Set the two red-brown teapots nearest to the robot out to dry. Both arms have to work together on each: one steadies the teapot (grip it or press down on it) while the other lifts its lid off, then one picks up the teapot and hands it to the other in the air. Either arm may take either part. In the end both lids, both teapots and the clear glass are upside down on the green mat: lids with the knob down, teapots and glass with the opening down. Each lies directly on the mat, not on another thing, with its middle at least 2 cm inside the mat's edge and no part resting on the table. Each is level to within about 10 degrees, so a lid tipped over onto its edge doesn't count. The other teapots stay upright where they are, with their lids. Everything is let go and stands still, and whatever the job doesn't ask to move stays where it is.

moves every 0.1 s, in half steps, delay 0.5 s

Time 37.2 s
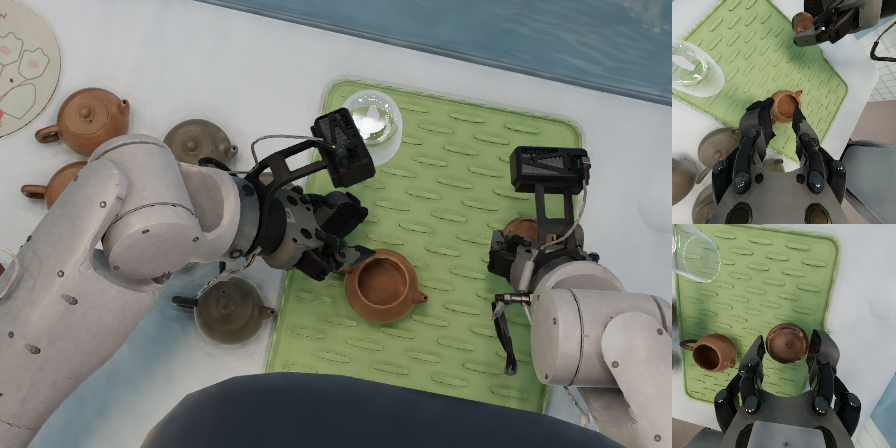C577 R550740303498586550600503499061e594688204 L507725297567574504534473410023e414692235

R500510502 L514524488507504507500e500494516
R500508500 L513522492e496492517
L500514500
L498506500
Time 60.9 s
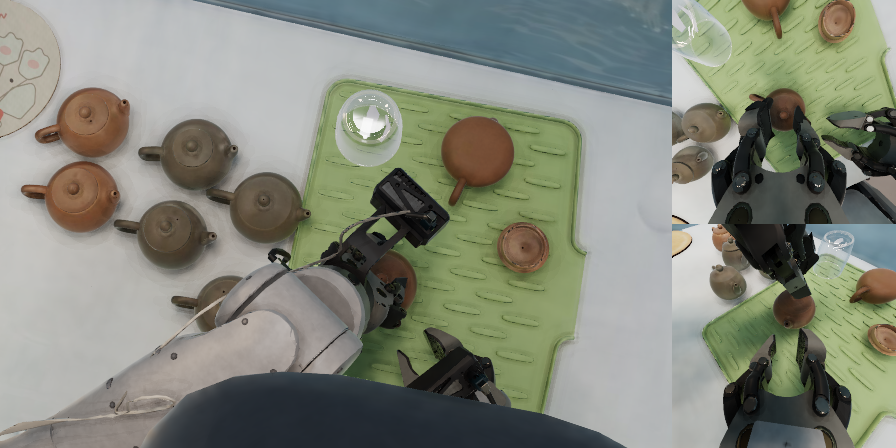C577 R518742277445538575581500559029e597683174 L513736293536586535571499430025e423695232

L500504498
L500504498
L500504498
L500502498
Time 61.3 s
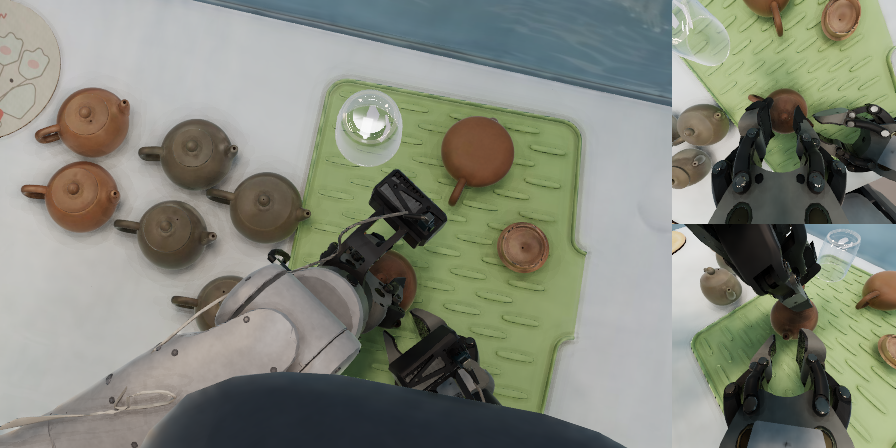C577 R515744282446538575581500559029e594687177 L513738293535587536571500430025e422694233

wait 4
R500500500500498500472 L500500498500500502475
R500500500500498500472 L500500498500500500475
R502500500500500500484 L502498500500500500486
R502500500500500500487 L500498502500500500489
R502500500500500500487 L500498502500500500489
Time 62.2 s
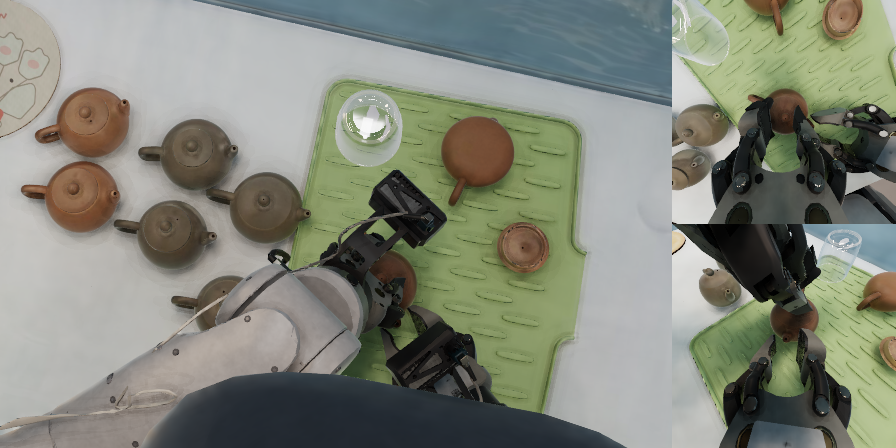C577 R515744282446538575581500559029e593687177 L513738293535587536571500430025e422694233

R502500500500500500487 L500498502500500500489
L500496502
L500492502
L500478502
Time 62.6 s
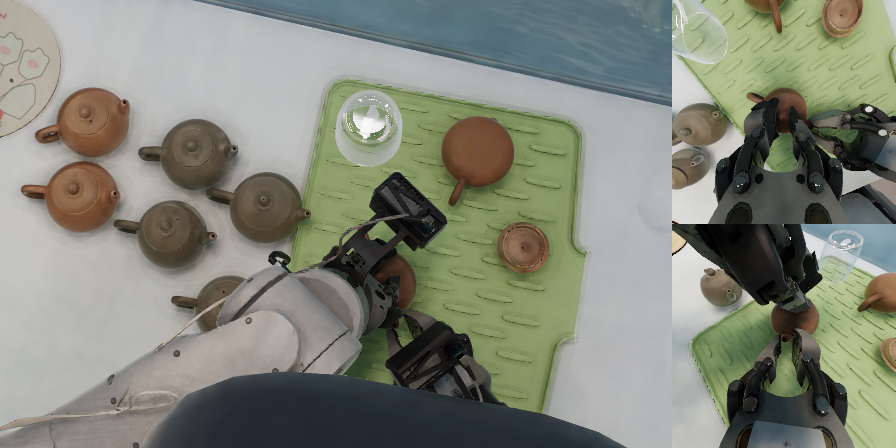C577 R515744282445538574580500560014e593687177 L513739293535587535571500430011e422694233

L503466504
L503464506e495494521
L503470506e493494523
L501482506
L501492504
L500496502
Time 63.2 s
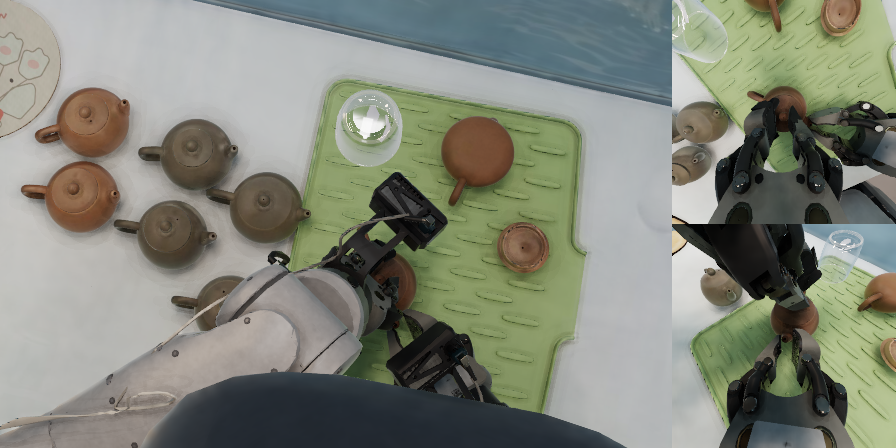C577 R515744282445538574580500560014e593687177 L513736292534587534571500430011e422694234

hold
hold
L500496502
L500496502
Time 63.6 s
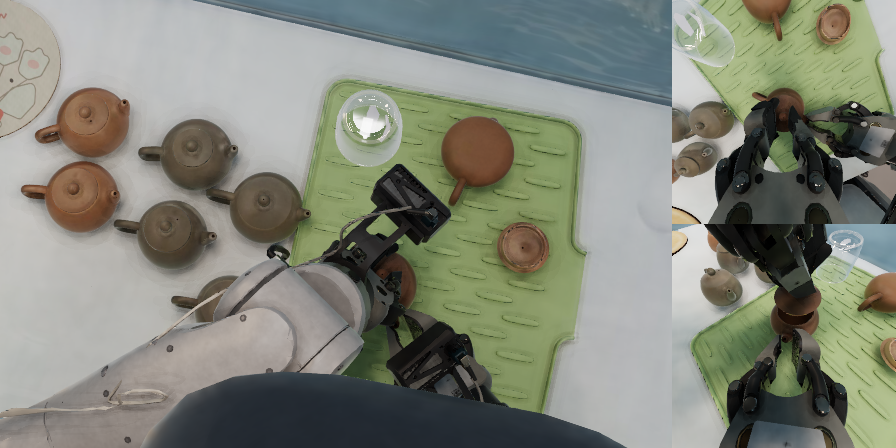C577 R515744282445538574580500560014e594687177 L513732293535587535571500430011e422694237

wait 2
R502498500500502500540 L499486504
R504496497500502500540 L497474507
R508484489499500504540 L496454515499498492490
R514474482497498507536 L493444521496496484490
R519462489492500517523 L494450527490492471490
R520454499488500526511 L494462529484490460490e464494489
R515454522481500537500 L492480527479488452490e462496471
R510458539476502546500 L490488530476486449490
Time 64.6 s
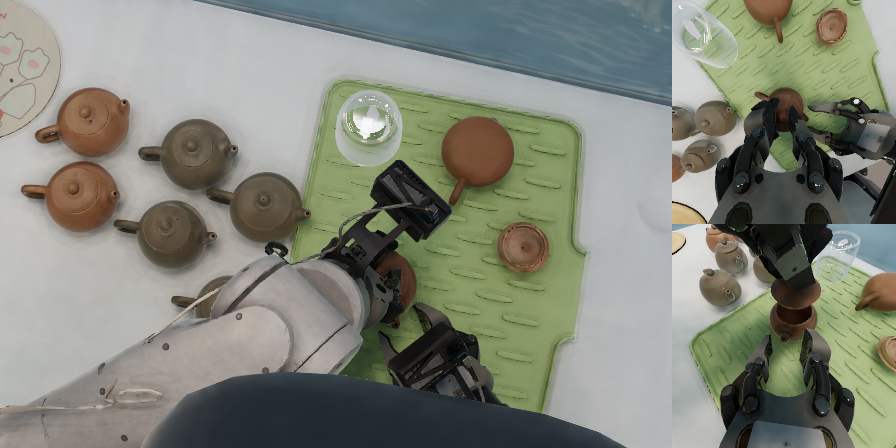C577 R516743281445538575581501559054e595686176 L513728293536587534571498430011e421693237

R510460555477504550500 L492498527474486445490
R508462557477504552500 L492500527474486445490
R509462559475504552500 L492500527472484445490
R508462557475502552500 L492498527472484447490
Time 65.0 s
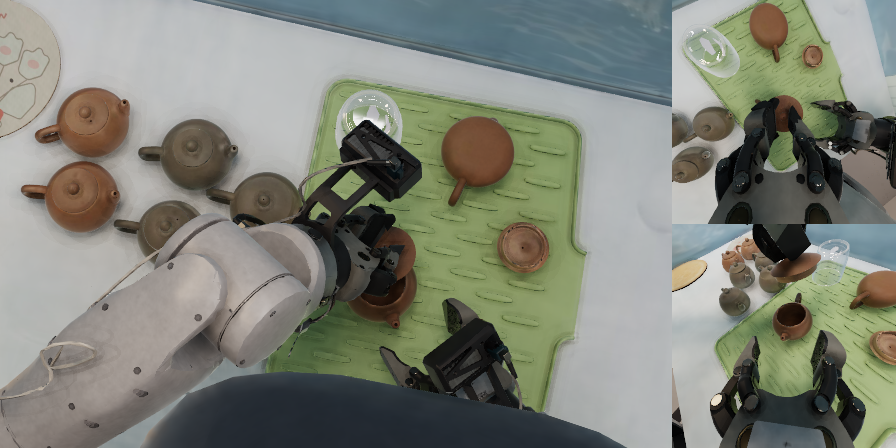C577 R519735281438534571578523558076e598683176 L513718298558577528570471435011e417693234

R506460558475502552500 L494498527474486445490
R507462560475504552500 L494498529474486445490
R504462558475504554500e465526539 L494500529472484445490
R506462558475502554500 L496498529472486445490
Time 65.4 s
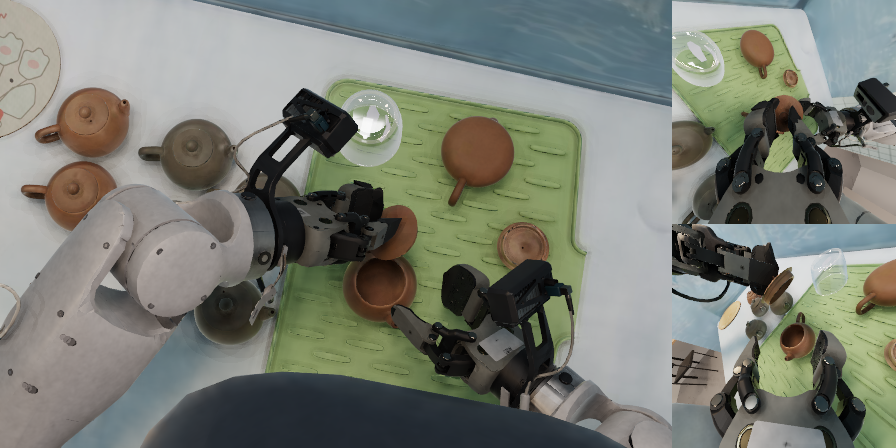C577 R520727290429522567564561548076e597686181 L513716303582553521555434449011e416694226

R505464552479502548500 L495500525475488451490
R505468548482502541500 L497500523480488456490e547506501
R501478532486502528500 L498498516486492470490e538504501
R499486522492502517500 L500500512489496479490
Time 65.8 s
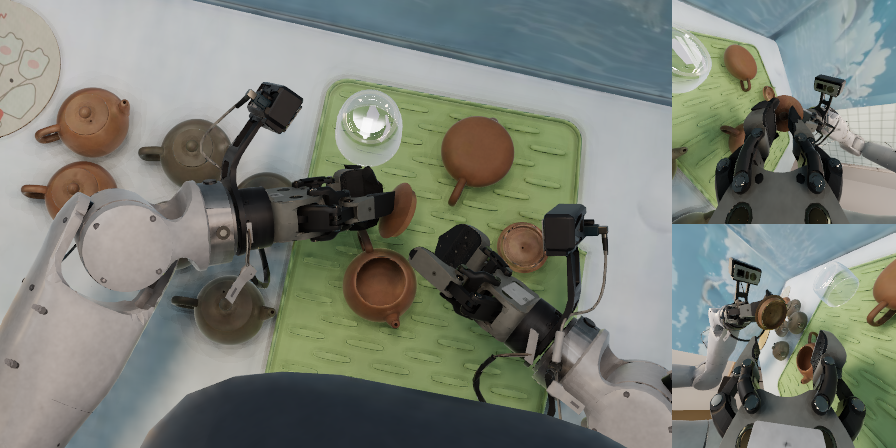C577 R521720301424506565535588532076e593690189 L512713308595520522527410466011e421695222

R499492510497500508500 L499498508497496490490
R499496504
hold
hold
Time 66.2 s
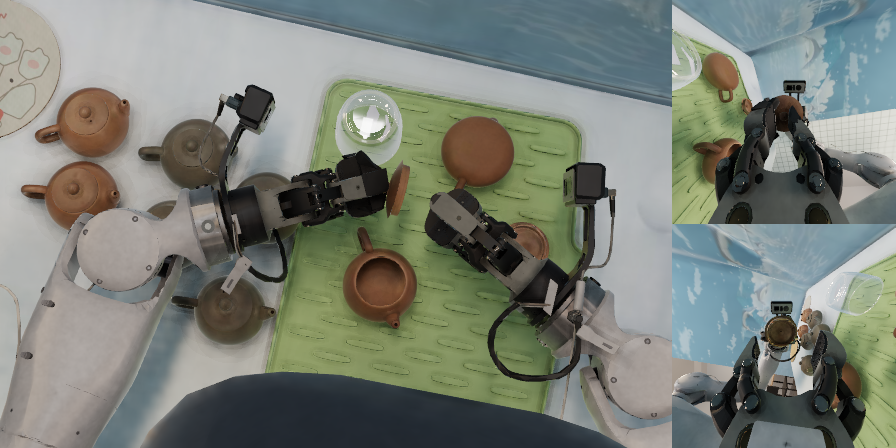C577 R522714309425494566507598518076e588693194 L512713312596495528500402481011e428697221

hold
hold
hold
hold
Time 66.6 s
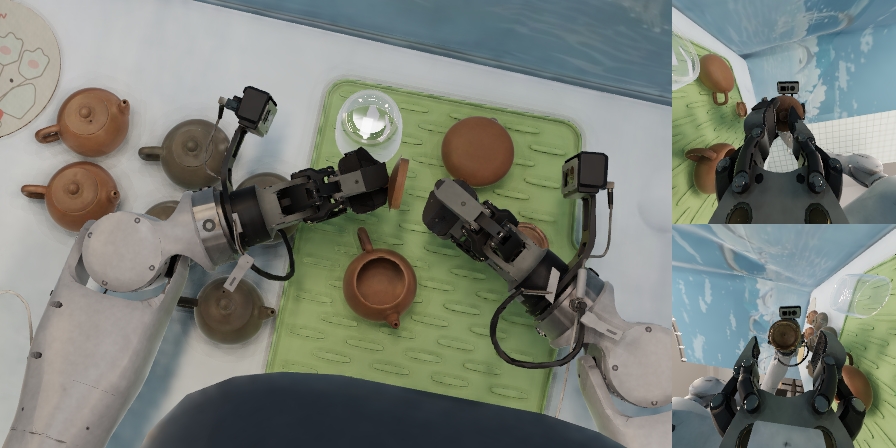C577 R522713311426492566504599516076e587693196 L512713313595491529496402483011e430697222

hold
R492500503
R484500504
R469500507
R459502508
R459500508
R465500507
R476500503
R484502502
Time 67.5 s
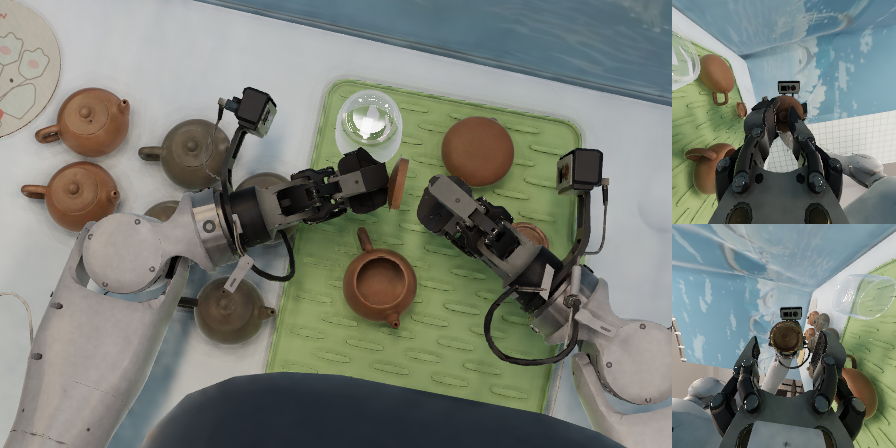C577 R519713312426492567504599516076e585694197 L512713313595491529496402483011e430697221

R494502501
hold
hold
hold
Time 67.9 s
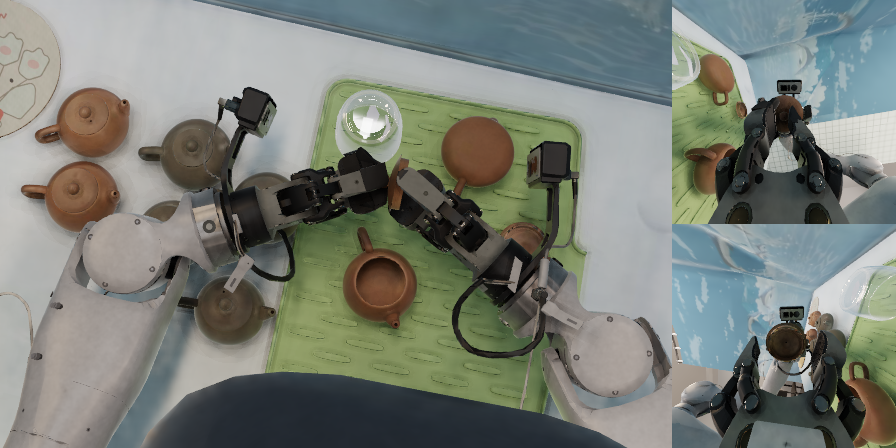C577 R512713313426492566504599516076e582695199 L512713313595491529496402483011e430697221

hold
R498502500500500500494
R498502500500500500494
R500502500500500500487
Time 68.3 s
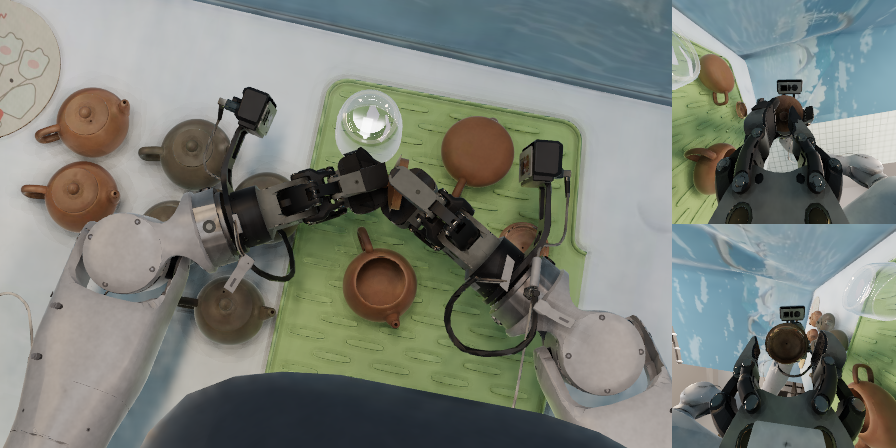C577 R512713313426492566504599516076e581696199 L512713313595491529496402483011e430697221

R500500500500500500487
R500500500500500500487
R500500500500500500487
R500500500500500500494
R500500500500500500494
R500500500500500500494 L500500500500502500514
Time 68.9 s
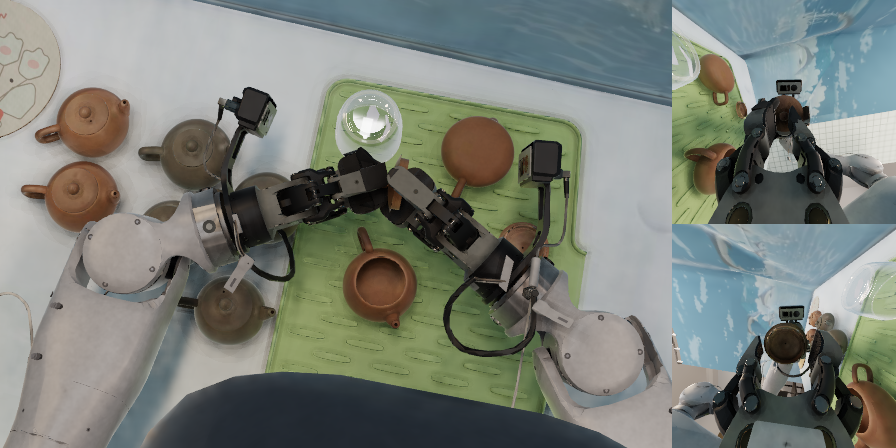C577 R512713313426492566504599516062e581696199 L512713313595491530496402483011e430697221

R500500500500500500504 L500500500500502500514
L500500500500500500511
hold
R508502497 L492502503
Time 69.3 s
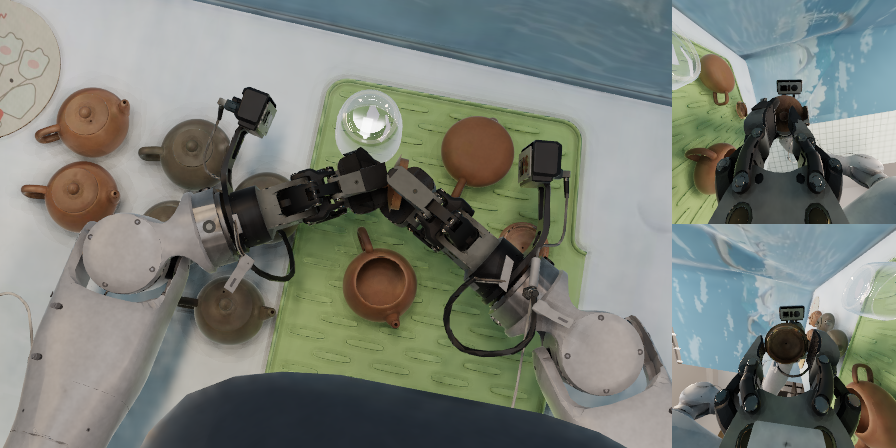C577 R512713313426492566504599516062e581696199 L512713313595491530496402483011e430697221

R514502496500500498500 L486502504
R526508486498500486500 L478504503501500506500
R535512479497498476500 L474506502501500510500
R542520468494498460500 L473510496503500520500
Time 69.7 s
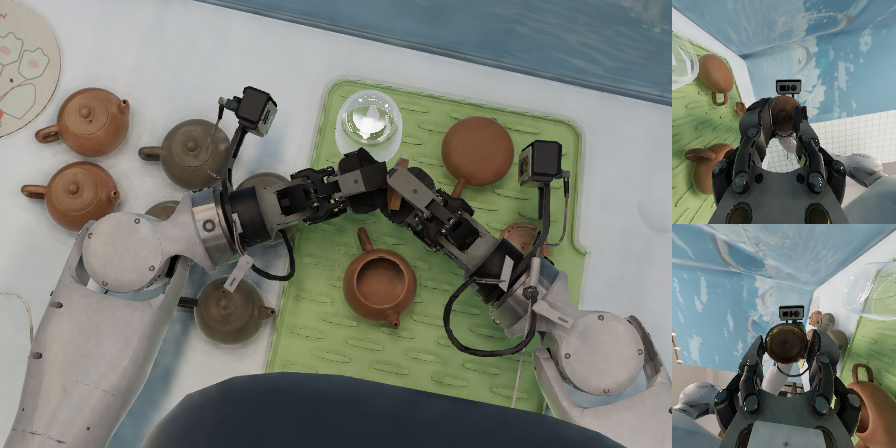C577 R511713313426492566504599516062e582696199 L512712313595491529496402483023e430697222

R545526461493498451500 L476514489506500529500
R544524455494496444500 L486514484510500539500
R544526455492494443500 L497516478508500543500
R542526454492494443500 L504514473510502545500
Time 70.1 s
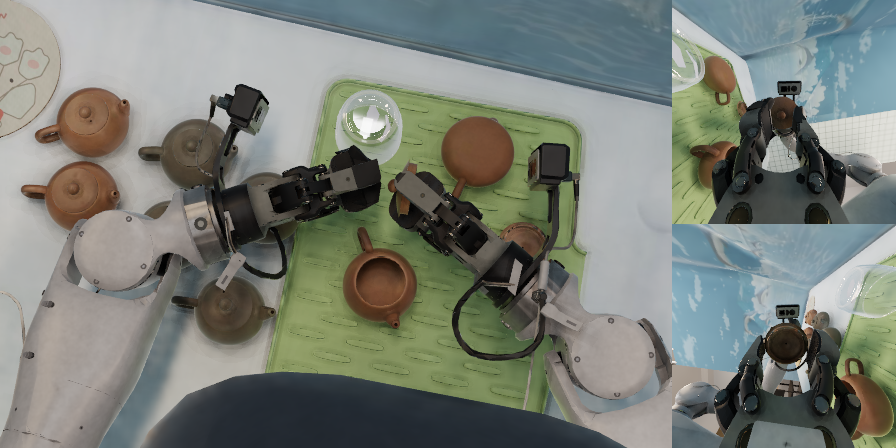C577 R516715311425499566512598515062e586693196 L508712314595493529498402482023e428697221

R542528452492494443500e540464482 L504514471511502547500
R540526454492494443500e533468489 L504514471511500549500
R538524454492494445500 L504512471511500547500
R538522454492494443500 L506512471511502547500
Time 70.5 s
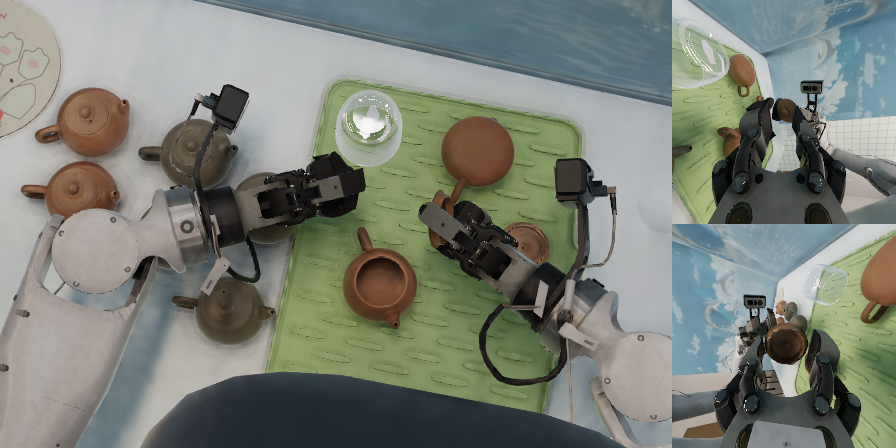C577 R525721304430532564548587509062e597686191 L506716311594517530524405478023e423696218

R538524456492494443500 L506514471511502547500
R536522458492494445500 L508510473513504547500e500500516
R536524456492494445500 L508510475513504547500e505502523
R529528465493494451500 L511508476510502545500
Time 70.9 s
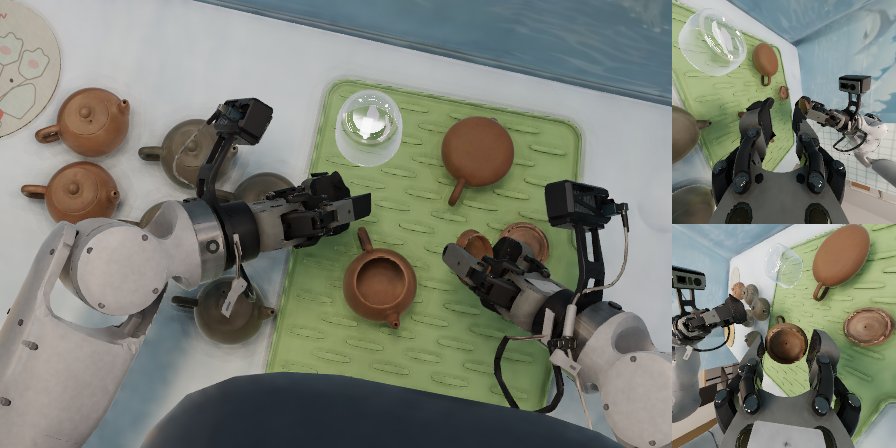C577 R534728295449562559580560506062e605680190 L506719306583546533555421472023e418695215

R522536473494494458500 L510508474510502545500
R512546488496496474500e479522511 L508508475511502547500
R505554495496496484500e471532498 L510510474511504547500
R500556498497500494500 L515516478512504539500
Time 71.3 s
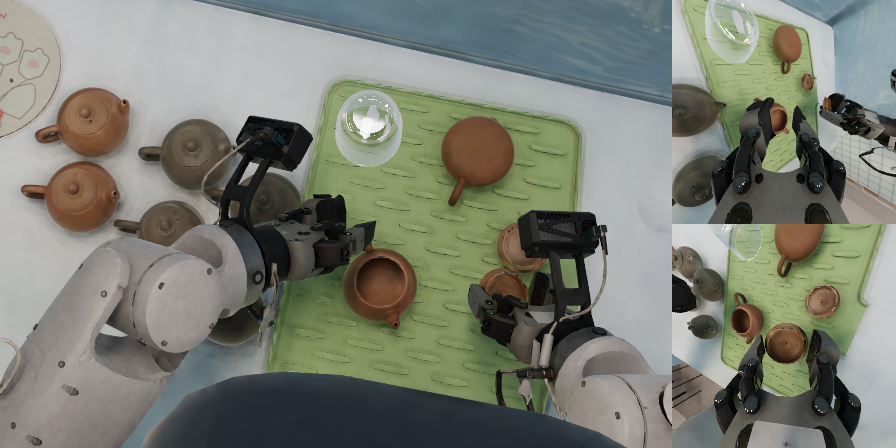C577 R544734286479582553597522505062e609676194 L506724301562569537579447467023e417694218

R496550503 L519526477509502535500
R498536500 L517532477506502525500
R497524496 L520528483505502518500e549510475
R497512496 L513526490501500510500e544512455
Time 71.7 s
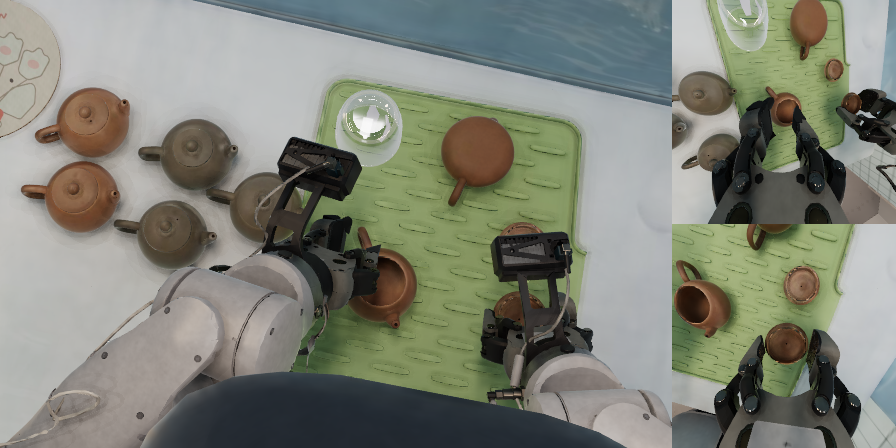C577 R548742283496586551600500508062e608677198 L506726296535584542591479465023e420695227

R497508496e486514488 L512524484
R498504498e488512490 L501516496
R497504496 L498508500e507502491
R498504498
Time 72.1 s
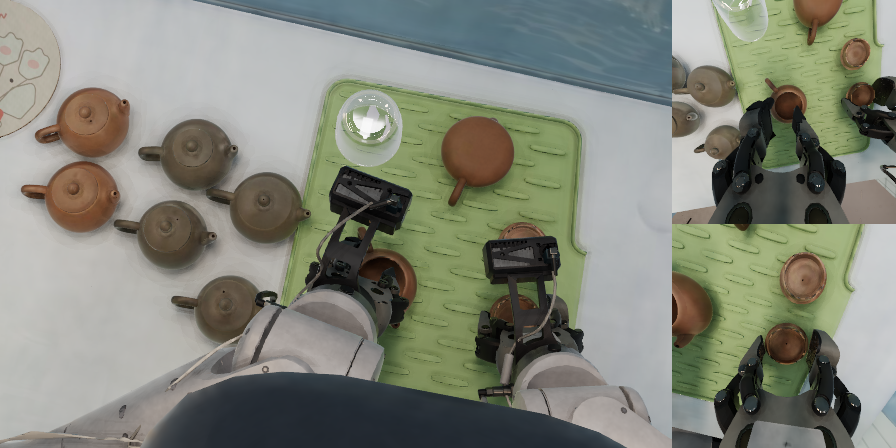C577 R548749284497586551600500507062e604681196 L510731293520586548593499463023e426695231

R500502498
hold
hold
hold
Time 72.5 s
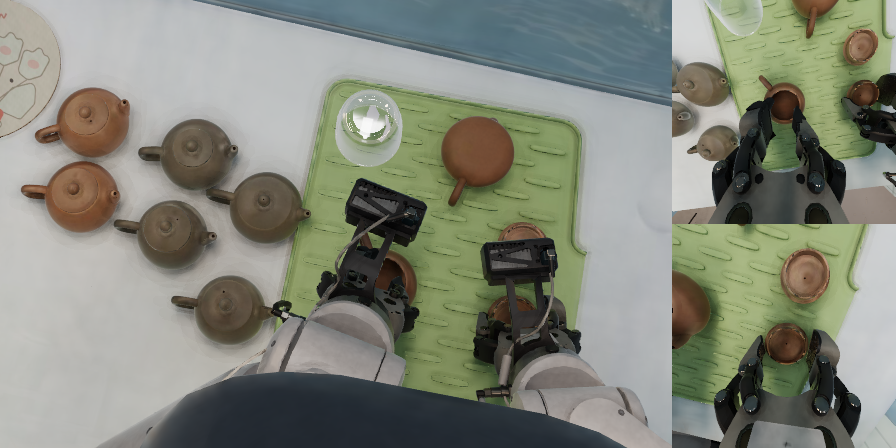C577 R548750284496586550600500508062e603682195 L511733291519587546593499463023e431696226

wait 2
R500500498498500500516 L500500500500500502540
R498500500498500500516 L500500500500500502540
R498500502500500500511 L502502498500500500540
R498498502 L502502500500500500540e514502474
R500496502 L503518504500502500535e516502469
